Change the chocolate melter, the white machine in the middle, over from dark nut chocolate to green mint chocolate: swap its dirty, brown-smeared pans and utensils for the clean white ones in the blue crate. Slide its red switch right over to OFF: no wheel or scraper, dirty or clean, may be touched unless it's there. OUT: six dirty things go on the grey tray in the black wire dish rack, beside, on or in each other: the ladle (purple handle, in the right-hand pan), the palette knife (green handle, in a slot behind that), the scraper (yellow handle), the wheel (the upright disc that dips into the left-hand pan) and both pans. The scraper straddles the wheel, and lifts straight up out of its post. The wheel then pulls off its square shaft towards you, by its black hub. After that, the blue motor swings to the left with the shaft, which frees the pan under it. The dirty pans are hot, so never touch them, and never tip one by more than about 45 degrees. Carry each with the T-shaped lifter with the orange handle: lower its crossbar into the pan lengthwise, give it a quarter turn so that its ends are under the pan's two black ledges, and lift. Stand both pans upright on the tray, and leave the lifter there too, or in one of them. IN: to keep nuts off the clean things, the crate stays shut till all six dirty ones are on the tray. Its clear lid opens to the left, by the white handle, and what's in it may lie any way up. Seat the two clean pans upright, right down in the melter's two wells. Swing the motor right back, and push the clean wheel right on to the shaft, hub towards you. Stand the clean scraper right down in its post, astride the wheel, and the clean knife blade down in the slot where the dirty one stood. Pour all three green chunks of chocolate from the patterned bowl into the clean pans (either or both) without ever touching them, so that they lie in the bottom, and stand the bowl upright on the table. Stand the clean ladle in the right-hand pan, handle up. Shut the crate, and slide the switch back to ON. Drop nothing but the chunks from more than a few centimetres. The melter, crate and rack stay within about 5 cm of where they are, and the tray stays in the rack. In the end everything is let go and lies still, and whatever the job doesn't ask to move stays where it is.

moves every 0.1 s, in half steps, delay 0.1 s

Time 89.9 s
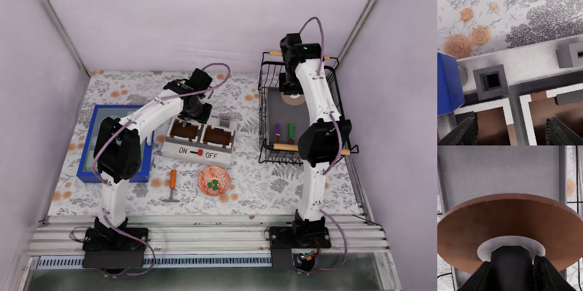C560 R580680410528592527596475487026 L493700399518591538592498461048

R536566481475488526490 L489512495496496505500
R531576478474488529490 L489512495496496505500
R532582476474486532490 L491510494496496505500
R519566486481488529490 L491512494496498505500
R525568489486490528490 L494510495495498504500
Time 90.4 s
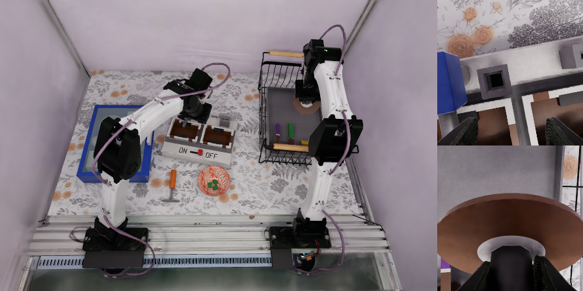C560 R594687405519597515598482489026 L492700399516591538593499462048

R521578492487492529490 L495510496
R523594488484492532490 L498508497
R512580493489492528490 L499504498
R505586489487492527490
R492594486485492526490
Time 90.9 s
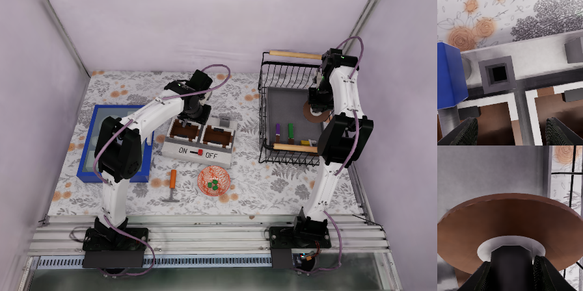C560 R604695402512599509599489487026 L491702398515592536593500463048

R481600481483492527490 L501496502
R478592484485492526490 L501496502
R479584488488494524490 L501496502
R480578493488494521490 L501496502
R476574495487494519490 L501496502
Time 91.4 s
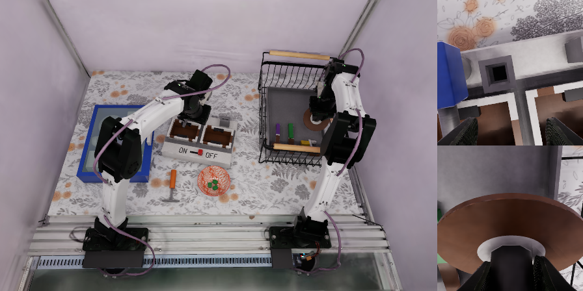C560 R605704399507600504599493489026 L491702398515592536593500463047

R473572497486494518490 L501496502
R471574494484494519490 L501496502
R470578492481494519490
R471576491483494520490 L501496502
R471574491483496520490 L501498502
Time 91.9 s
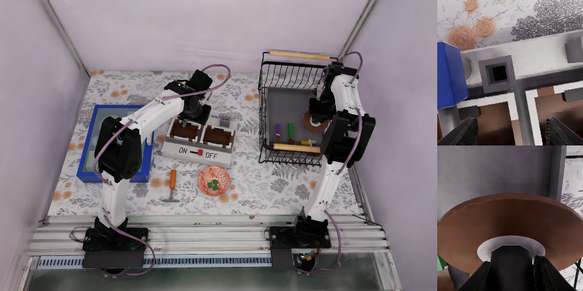C560 R605708399507600501599493489026 L491702398515592536593500463047

R471566491484496519490 L501498502
R472558493486496518490
R472552493489496518490
R472548493489496518490
R472548493489496518490
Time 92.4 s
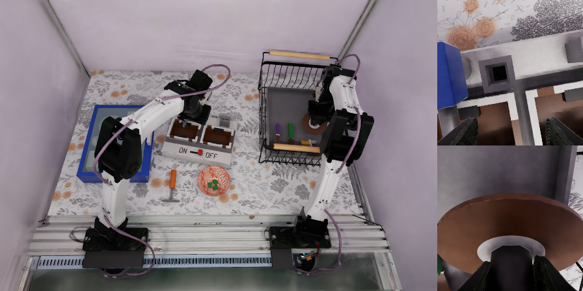C560 R605710399506600499599494489026 L491702398515592536593500463047

R472548493489496518490
R475544493490496517490
R478528494492498513490
R485512493497498510490
R491504494
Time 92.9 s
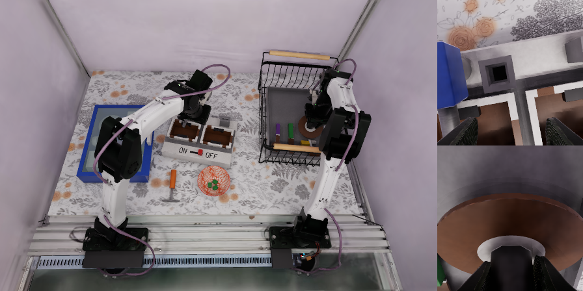C560 R603716399500600495600500491026 L491702398515592536593500463047

R496502495
hold
R503496500
R503496500
R503494500
R503496500
R503496500
R503496500
R503496500
R500496500
R500496500500500497518 L501516504503500500500
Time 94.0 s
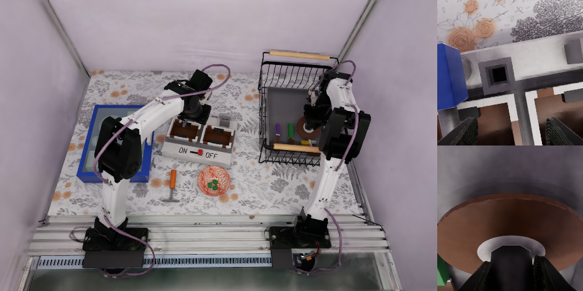C560 R602717398498600494600502491026 L491702399515592537593500463047

R500496500502500499518 L502536509504500499500
R500496500502500499515 L498558507
R500496500 L490576500
R500464497 L473556497500514503500
R500434497499500498500 L460532500502526503500
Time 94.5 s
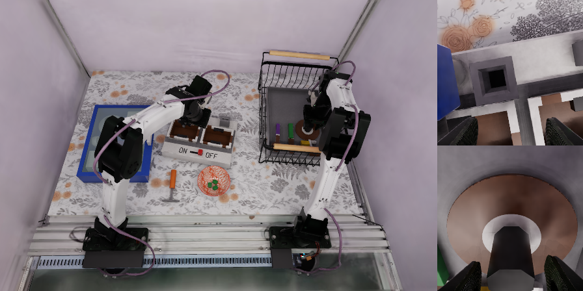C560 R602716398498600494600502491042 L490711399515592537592500461047

R502432499 L464512502502526503500
R489416508508502497500 L463496497503534500500
R473424507509502496500 L460486492504540499500
R466426508508502494500 L454486494506540501500
R447418516514502492500 L449486498506540501500
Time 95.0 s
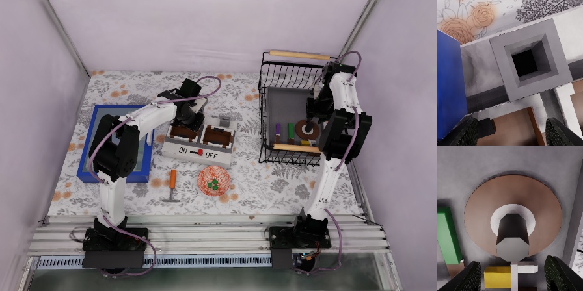C560 R600706400499600498600501492042 L484713399522592533585499447047

R436416517517504493500 L454486502505540504500
R431420514515504494500 L460488500504542502500
R448436511512506493500 L466488500505532504500
R444444509511506495500 L459490505504530505500
R438454503508506494500 L457490509504530505500
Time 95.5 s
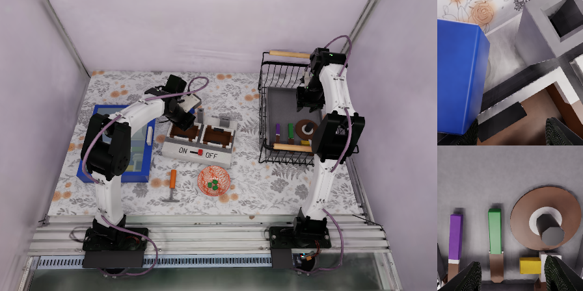C560 R588695404502600507600498493042 L479713400530591529572498430047

R425450506511506495500 L452492513502534506500
R438454506511504495500 L458492514502526506500
R434458501509504496500 L465494526501524504500
R434462499509506496500 L474502532501524504500
R424460498511506495500 L479506535498526501500
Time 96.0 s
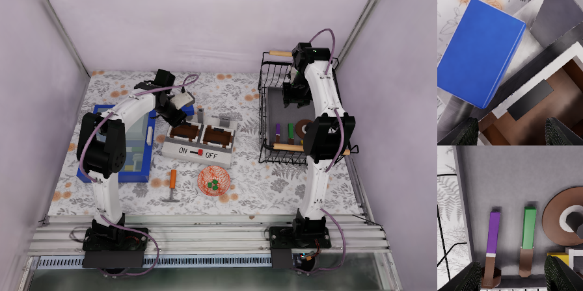C560 R575690404504599509600497494042 L472710403532591526561501421047

R434466499510506497500 L485510526500522500500
R430468497510506497500 L491510512497516500500
R434472494510506497500 L496512498497512500500
R422472492510506497500 L500512500497508500500
R436472495510504497500 L502512499497506500500
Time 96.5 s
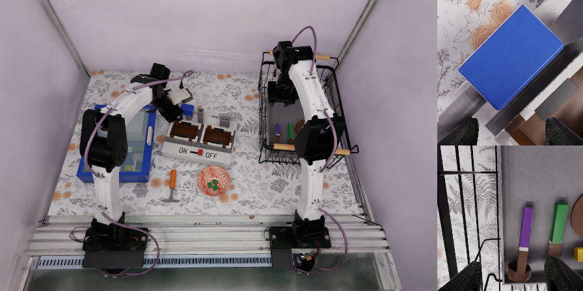C560 R560688403505599512600495494042 L470710406534591524555502416047

R432472493512504499500 L501494492494504499500
R433478490509506498500 L501476484494504499500
R423480487509506498500 L499460478492502499500
R435480489509506498500 L501462477492502499500
R432490485506506498500 L489458478493502500500
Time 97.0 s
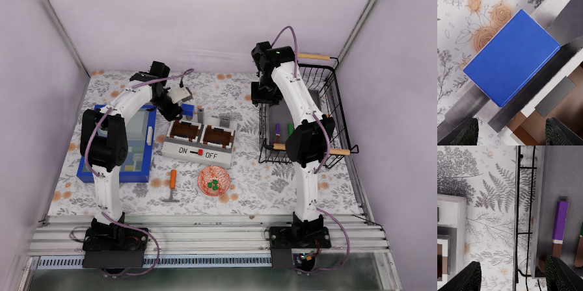C560 R544685400504599517600496496042 L470707407534591523554501416047

R435500483503506498500 L476456481494504499500
R427502482505506496500 L464450482496504501500
R438504486503504498500 L471456484497504500500
R434510481503504498500 L458454484497506500500
R436518480502506496500 L446454480496506498500
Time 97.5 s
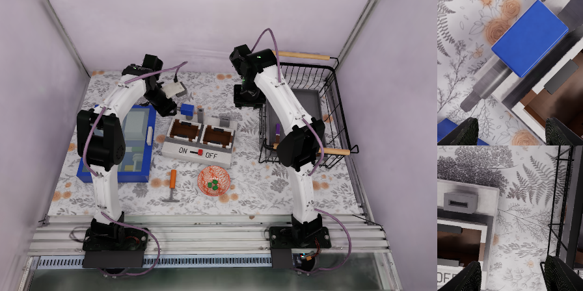C560 R531684395503598519600497498042 L464702407532592522553502416047

R426524477502506496500 L430448482498506497500
R437524482500506497500 L441456484498504497500
R435530479500506497500 L442458478499506496500
R436534480499506496500 L444458471499508496500
R426538477499506496500 L433456470499508496500
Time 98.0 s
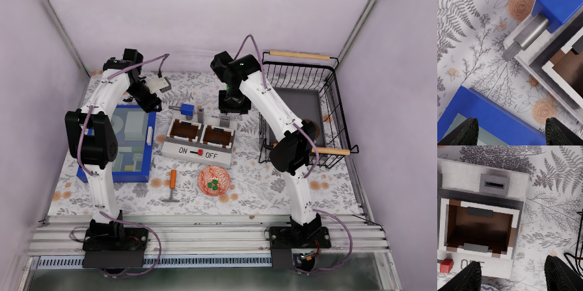C560 R520684389502598520600498497042 L450699408532592521553501415047

R434538481 L445454473502506496500
R435538476 L441450474504504495500
R438534473502506496500 L445450469502504493500
R431532467503506498500 L435444466504504492500
R441534474 L448444469505502494500
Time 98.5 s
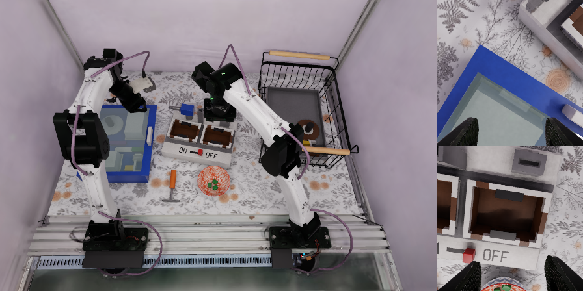C560 R505687381502598520600499499042 L433697406532592521555500416047

R439542471 L475448473505504494500
R440550469499506496500 L507454475504506495500
R433558463498506494500 L523458478504508495500
R444556467498504494500 L525460479504506495500
R444558464498504494500 L526460481504506495500
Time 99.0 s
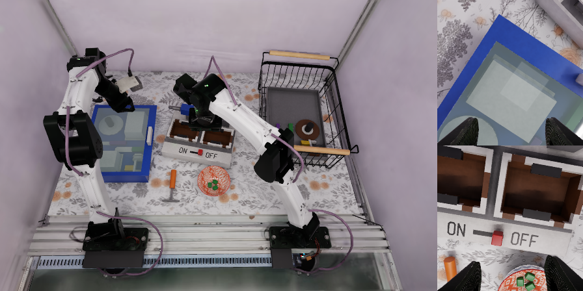C560 R495690373501598519600499500042 L427696405532592521556500417047

R444554464499506496500 L526460481504506495500
R439558458499506496500 L523464483504504495500
R448556463498504494500 L516474488
R448560459498504494500 L505490494
R450562460496506495500 L499506498
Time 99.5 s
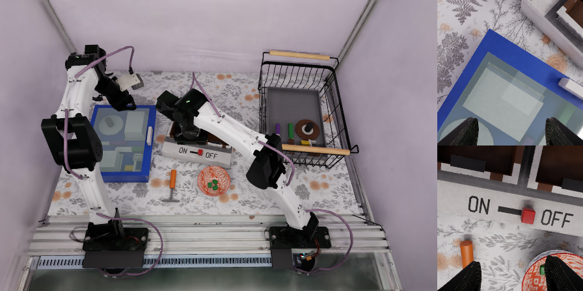C560 R485695364500598518600500501042 L431689403535591524553502415047

R444566451498506497500 L498512501
R453564460496504495500 L497512502
R451570454495504496500 L497512502
R451574454493504498500 L497512502
R450578450492506499500 L498512501
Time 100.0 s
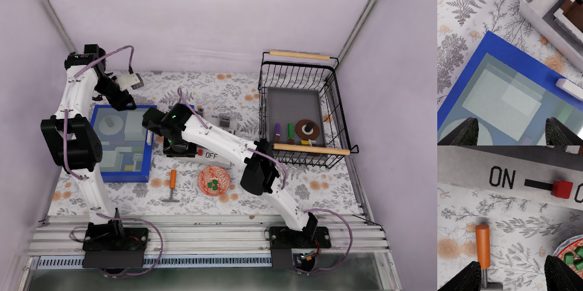C560 R477702355499598517600501500042 L431689403535591523553501415047

R456574453490504497500 L498512501
R461574457490504497500 L498512501
R471572467489504495500 L498512501
R475568473490506497500 L498512501
R478566474489504495500 L498510501
